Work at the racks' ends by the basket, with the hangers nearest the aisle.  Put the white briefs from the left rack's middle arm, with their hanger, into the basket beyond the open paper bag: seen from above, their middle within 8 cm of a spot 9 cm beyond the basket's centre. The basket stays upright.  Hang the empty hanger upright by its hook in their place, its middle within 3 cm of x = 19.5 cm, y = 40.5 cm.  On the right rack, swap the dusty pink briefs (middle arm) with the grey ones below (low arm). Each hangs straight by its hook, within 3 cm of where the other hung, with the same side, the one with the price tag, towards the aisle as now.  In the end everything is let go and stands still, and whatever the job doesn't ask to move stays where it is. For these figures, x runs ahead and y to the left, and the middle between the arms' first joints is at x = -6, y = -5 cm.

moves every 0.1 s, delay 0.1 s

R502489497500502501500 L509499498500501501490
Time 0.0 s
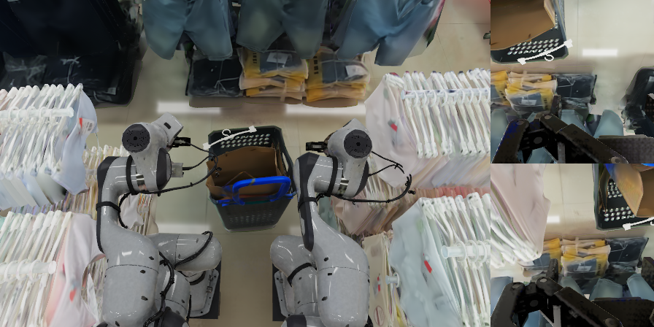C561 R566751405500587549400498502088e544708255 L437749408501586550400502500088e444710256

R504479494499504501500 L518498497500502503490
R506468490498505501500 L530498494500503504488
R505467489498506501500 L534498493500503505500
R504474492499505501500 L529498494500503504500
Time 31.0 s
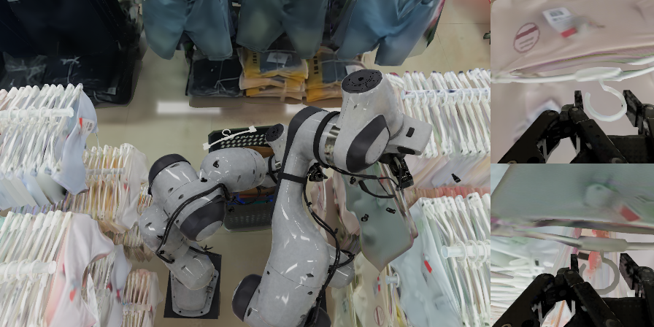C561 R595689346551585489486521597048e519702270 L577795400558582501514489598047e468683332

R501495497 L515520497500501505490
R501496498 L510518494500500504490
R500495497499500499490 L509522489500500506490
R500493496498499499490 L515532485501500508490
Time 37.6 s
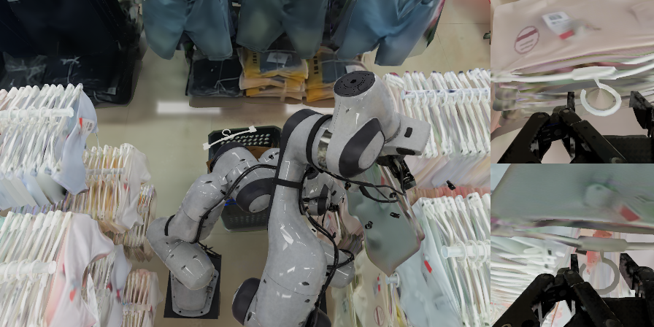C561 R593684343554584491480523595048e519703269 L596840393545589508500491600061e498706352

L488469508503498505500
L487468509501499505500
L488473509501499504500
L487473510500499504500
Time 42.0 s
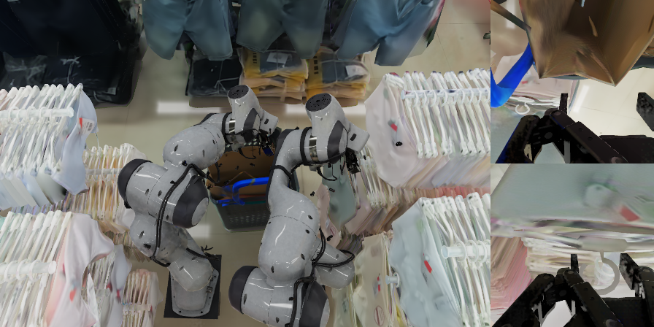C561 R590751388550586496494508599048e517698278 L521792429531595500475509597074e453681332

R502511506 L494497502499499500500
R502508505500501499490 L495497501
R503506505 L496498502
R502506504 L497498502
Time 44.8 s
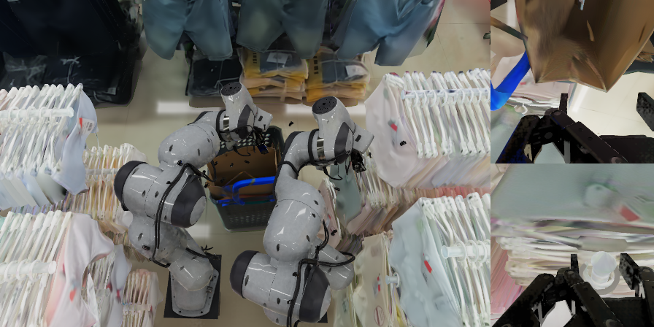C561 R598758393552585496495507600048e518694284 L518791430532595499474510596074e452681331

R508500500
R506500500
R503503501
R501506501
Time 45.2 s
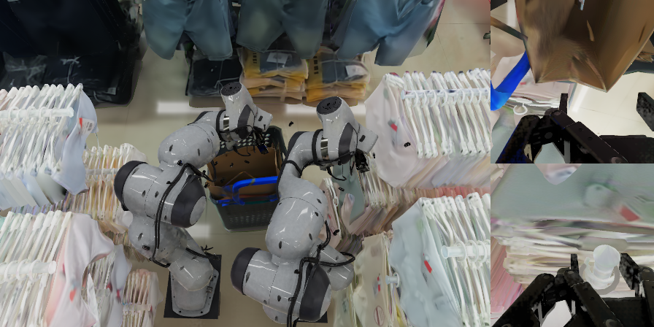C561 R600758393552586496495507600048e518693285 L518791430532595499474510596074e452681331

R501508500
R501506500
hold
hold
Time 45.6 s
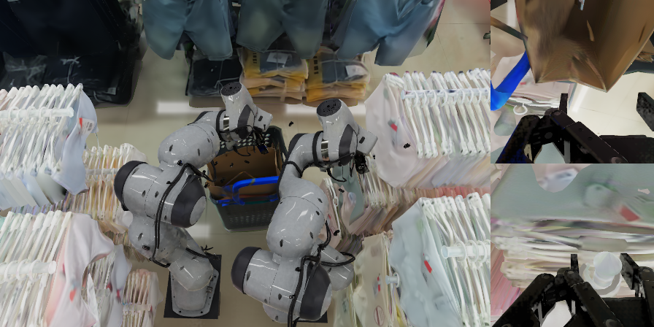C561 R600760393552586496495507600048e518693286 L518791430532595499474510596074e452681331

hold
hold
R500500500500500500515
R500500500500500500515
R500500500500500500515
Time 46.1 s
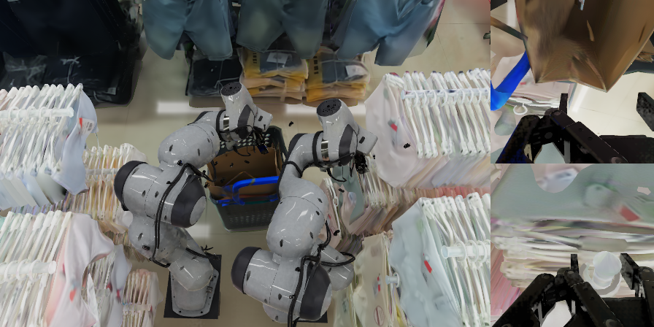C561 R600760393552586497495507600055e518693286 L518791430532595499474510596074e452681331

R500500500500500500509
hold
hold
hold
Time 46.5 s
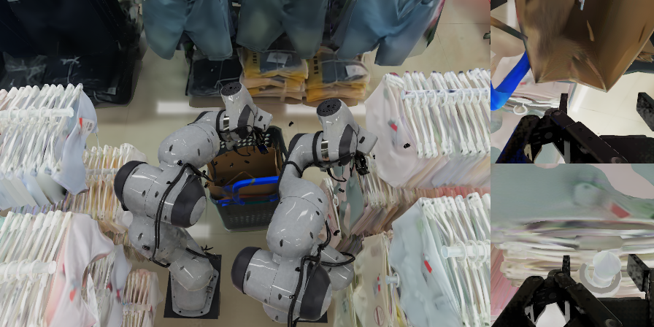C561 R600760393552586497495507600063e518693286 L518791430532595499474510596074e452681331

hold
hold
hold
hold
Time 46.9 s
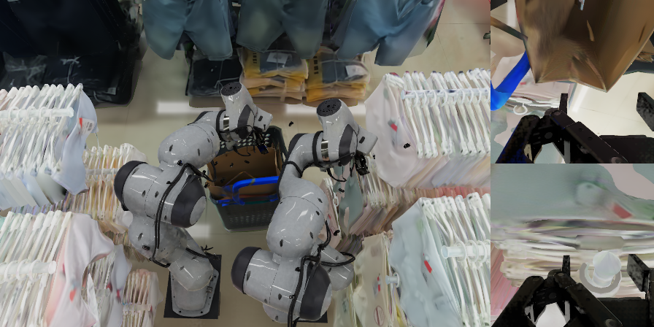C561 R600760393552586497495507600063e518693286 L518791430532595499474510596074e452681331

R496494500 L496500501500495500500
R493488500 L492501501501491500500
R484480502501499501491 L486502500503487500500
R479478504501499503491 L483502500505484501500
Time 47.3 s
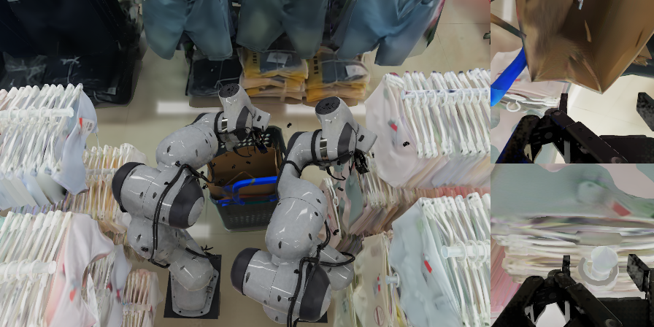C561 R598756394552585498494506600062e518693285 L515791431532595504463509593074e449681329

R475482508501497506487 L481502501505482501500
R474487511501496508494 L481502501504481501500
R475497515502495509495 L479503502504481502500
R476503515501495510500 L479503503504481502500
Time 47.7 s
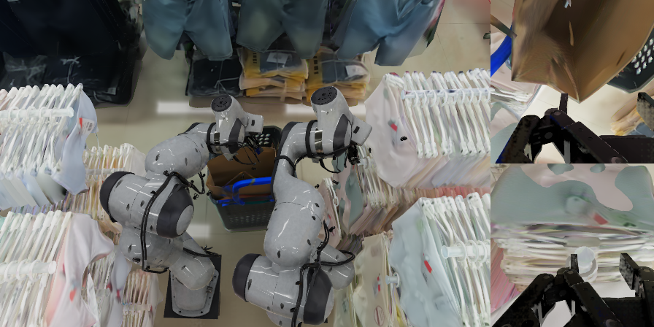C561 R588750398544590502489503599048e520693283 L507792432528594518439503579074e445680324

R477512518501494511500 L479502503504481502500
R478514521502494512500 L478501503503481502500
R479519523502494512500 L477499502503481502500
R480521523501494512500 L476498501503482502500
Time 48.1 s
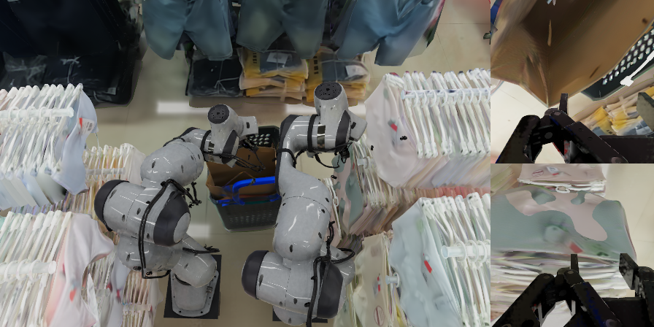C561 R580755405531595507481499598048e525690285 L499793433521594528422499562074e444680319

R486514516500496508500 L484499501502489501500
R487513516500497508500 L485497499501490501500
R483516518500496509500 L481495500501486501500
R484518519500496509500 L480495499502487502500
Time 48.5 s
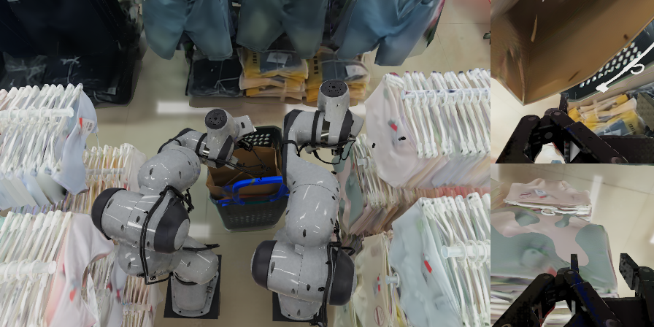C561 R572763413516598508475496597048e531686292 L490791433514593534410497543074e444680314

R487519520499496508500 L480494497502488501500
R483517520499496509500 L479494497501486501500
R483518519499496508500 L478493497501488501500
R485519520499497508500 L479492495501488501500
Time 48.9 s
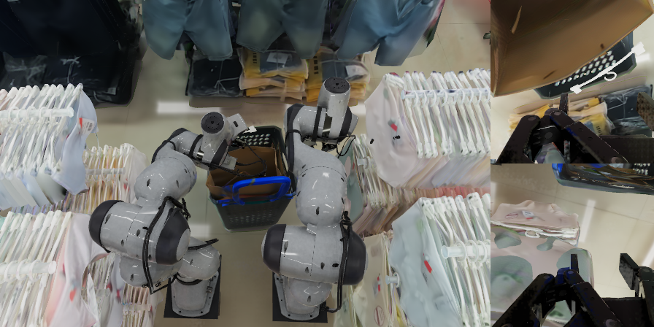C561 R567770420506600507471495596048e536683300 L483789432507592538404496528074e444681308

R483519520499497508500 L478492495501487501500
R482519521499497508500 L477492495501487502500
R484520522499497507500 L479490493501487502500
R483519522498497507500 L477490493501487502500
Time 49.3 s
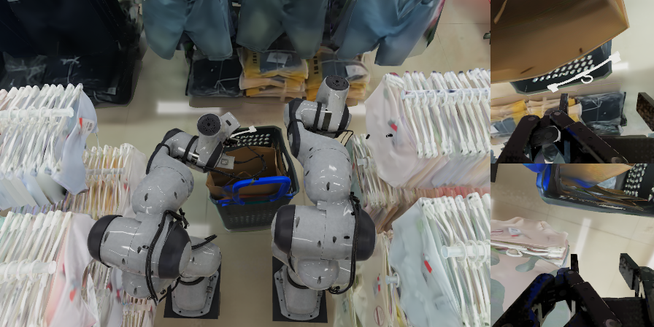C561 R560779429494600506468493594048e542681312 L473785430499592539400496507074e445683299

R481519522498497507500 L476490493501487502500
R482520523498497506500 L477490492501487501500
R482520522498498506500 L477490492501487501500
R481521522498498506500 L476489491501487501500
